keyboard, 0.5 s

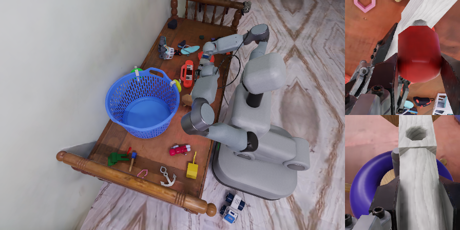R 185 1034 876, -33 50 -80, -92 1 38, 27. L 181 946 811, -6 87 50, -99 0 -13, 30. Camera 1180, 0 86 51, 100 0 0

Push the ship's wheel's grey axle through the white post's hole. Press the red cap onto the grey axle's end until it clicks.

R> d3 f2 s13 x26 L> x30
